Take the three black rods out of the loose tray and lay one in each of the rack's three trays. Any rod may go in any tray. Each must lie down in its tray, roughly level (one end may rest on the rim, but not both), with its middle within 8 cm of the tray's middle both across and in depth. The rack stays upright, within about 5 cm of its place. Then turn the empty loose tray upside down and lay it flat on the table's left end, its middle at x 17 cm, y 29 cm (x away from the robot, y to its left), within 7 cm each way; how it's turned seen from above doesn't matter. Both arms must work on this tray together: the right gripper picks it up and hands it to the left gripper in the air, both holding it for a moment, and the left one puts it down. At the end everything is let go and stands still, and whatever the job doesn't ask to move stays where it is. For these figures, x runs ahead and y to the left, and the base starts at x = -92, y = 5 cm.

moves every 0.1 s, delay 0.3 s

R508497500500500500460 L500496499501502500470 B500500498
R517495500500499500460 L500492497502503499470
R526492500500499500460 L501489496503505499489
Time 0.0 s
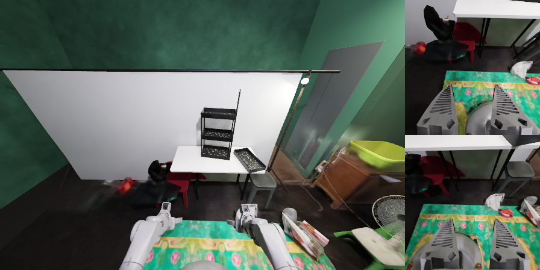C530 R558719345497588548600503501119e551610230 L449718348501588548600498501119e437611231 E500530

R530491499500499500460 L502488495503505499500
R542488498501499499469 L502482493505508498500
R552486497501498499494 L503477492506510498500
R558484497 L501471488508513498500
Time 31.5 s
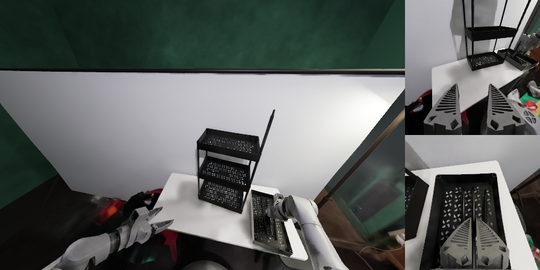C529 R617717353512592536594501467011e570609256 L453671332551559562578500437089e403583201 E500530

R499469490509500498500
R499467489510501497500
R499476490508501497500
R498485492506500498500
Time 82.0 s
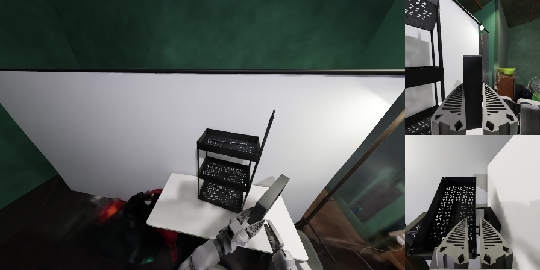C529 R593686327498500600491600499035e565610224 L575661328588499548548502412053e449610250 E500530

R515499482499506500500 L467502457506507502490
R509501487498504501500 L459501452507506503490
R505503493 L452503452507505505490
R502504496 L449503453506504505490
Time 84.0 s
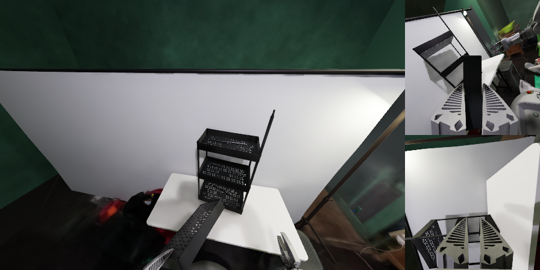C529 R602684314511501599490600500035e561607214 L470666289571524567543561433053e398576200 E500530

R502503498 L450511537507490516490e501502500
R502503498 L454512544508491518490
R502504498 L463511553508492518490
R502504498 L471512559507494518490
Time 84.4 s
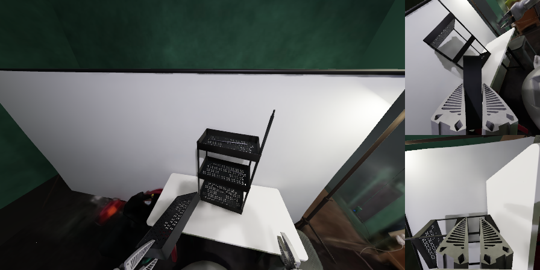C529 R602684314511501599490600500035e561607214 L447671299553530579537576446053e398573196 E500530

R501503498 L483514563506497518490
R501502499 L493514566506499517490
R501502499 L502512562505501515490
R501502499 L506511557503502513490
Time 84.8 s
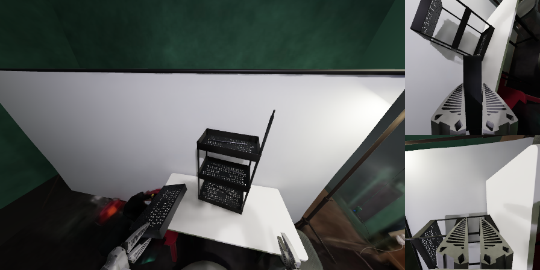C529 R602684314511501599490600500035e561607214 L434677317538534586522587456053e400578198 E500530

R501502499 L508508545502502510490
R501502499 L508505537501502507490
L508505528500502506490e499508521
L507503524501502505490e499506519
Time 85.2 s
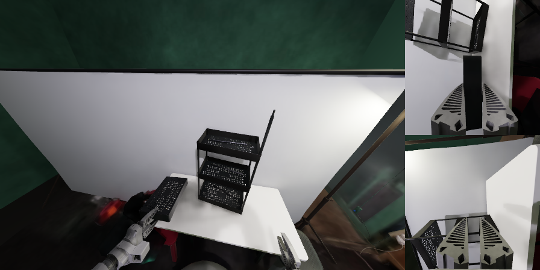C529 R602684314511501599490600500035e561607214 L435684342531538587500592460053e403589210 E500530

L502509513502501503490
L499515504503500500490
L498517500503500499490
L500517500503500499490
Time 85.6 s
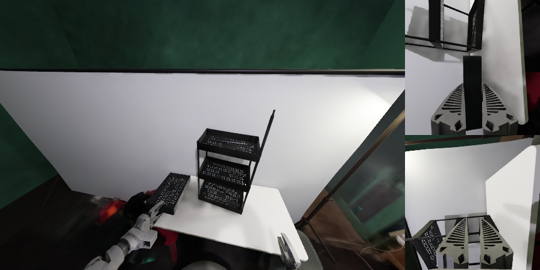C529 R603684314511501599490599500035e561607214 L438687351531539587492592461053e404592217 E500530

L501516500503500499490
L501515500503500499490
L500513501503500500490
L500513501503500500490
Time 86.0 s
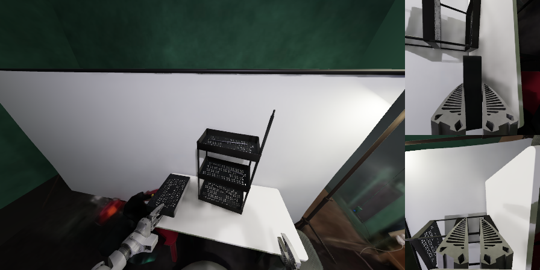C529 R603685314511502599490599499035e561607214 L438695351531536588492593465053e406596224 E500530

L500511501503500499490
L500510502
L501508502502500499490
L502505502
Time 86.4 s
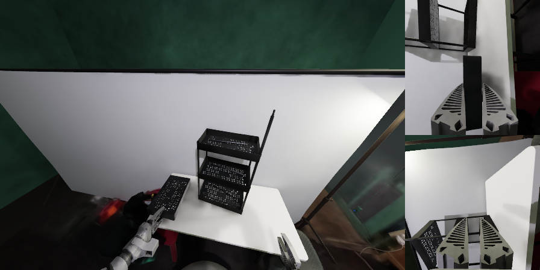C529 R603685314511502599490599499035e561607214 L438701350531533589493594468053e409599231 E500530

Re504499497 L502502502
Re504499497 L502499501
R499501498 L502499500
R498501498 L503499500
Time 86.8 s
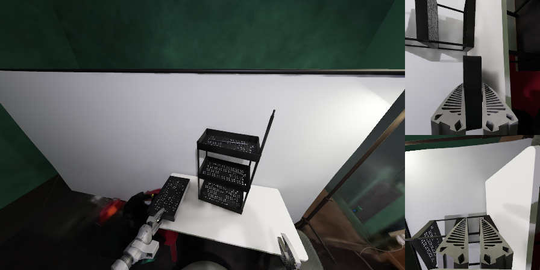C529 R603685314512501599490599500035e562607214 L437705350531530590494595470053e411601238 E500530

R498500499 L503499500
L502499500
R498500500 L502499500
R498500500 L503499500
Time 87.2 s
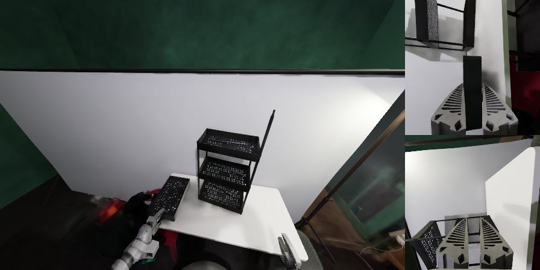C529 R603685313512502599490599499035e562607213 L437705350531530590494595470053e411601238 E500530

R498500500 L503499500
R498500500 L502499500
R498499500 L502499500
R498499501 L502499500
R498499501 L502499500
R498500500 L502501501498501500518
R498500500 L501504502495501501518
R498500500 L498508500492500502515
R498499501 L497508498492500502500
R497498501 L498507496493500501500
R497498501 L498507496494499501500
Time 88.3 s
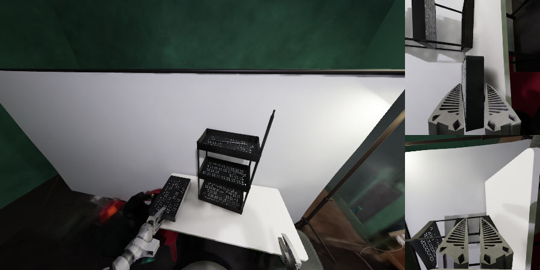C529 R603685313512502599490599499035e562607213 L438706351532535588492594466068e410600237 E500530

R498498501 L497504491494499501500
R498499500 L494501486494499501500
R498499500 L493498482495500502500
R498499500 L493495480495500502500
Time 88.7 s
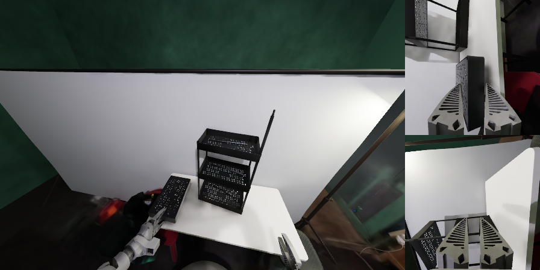C529 R603685313512502599490599499035e562607213 L438709350531544584490590457069e408599232 E500530

R498499500 L492486475497499501500
R498499500 L492477471
R498500500 L493478470
R498500500 L494480472
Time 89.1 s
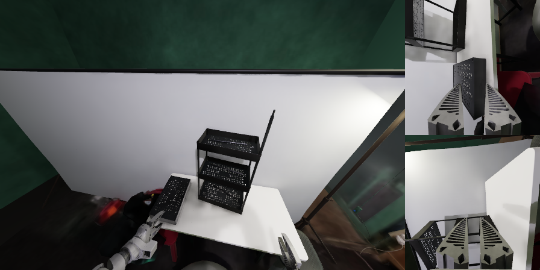C529 R603685313512502599490599499035e562607213 L436706344530549582489587452069e405595223 E500530

L495487479
L496493485
L496498493
L497500497
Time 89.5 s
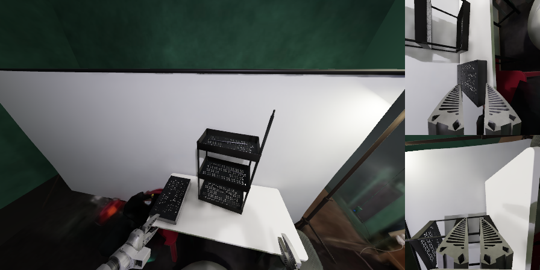C529 R603685313511502599490599499035e562607213 L434697334530549582489587452069e402588211 E500530

L497501499
L497501500
L496501500
L496501500
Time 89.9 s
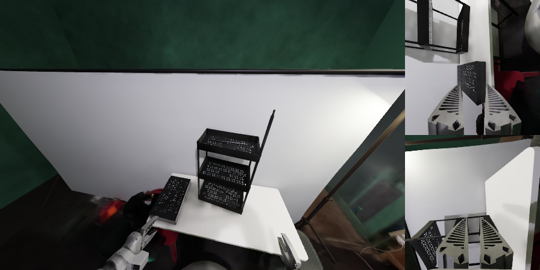C529 R603685313511502599490599499035e562607213 L433695331530550581489587451069e402586208 E500530

L497501500
L497501500
L497501500
L497501500
L497501500
L497500500
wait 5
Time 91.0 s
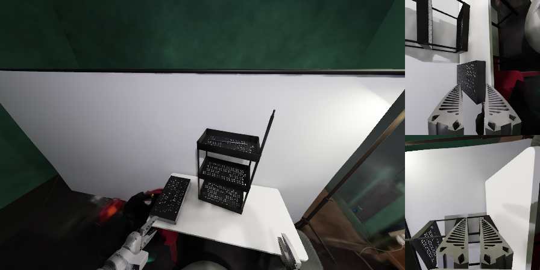C529 R603685313511502599490599499035e562607213 L433695331530550581489586451069e402586208 E500530

hold
hold
hold
hold
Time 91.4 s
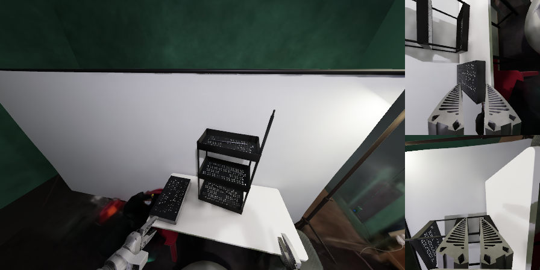C529 R603685313511502599490599499035e562607213 L433695331529550581489586451069e401586208 E500530

hold
hold
hold
hold
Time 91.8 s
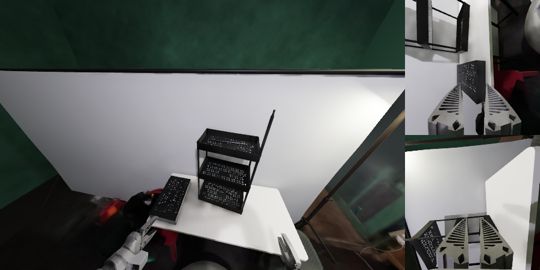C529 R603685313511502599490599499035e562607213 L433695331529550581489586451069e401586208 E500530

hold
hold
hold
hold
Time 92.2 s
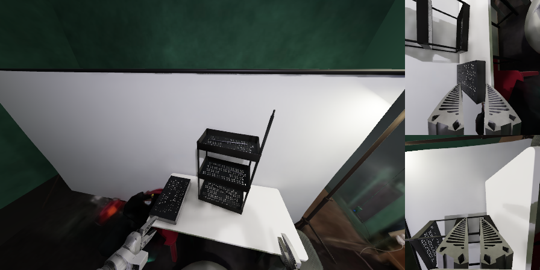C529 R603685313511502599490599499035e562607213 L433695331529550581489586451069e401586208 E500530

done
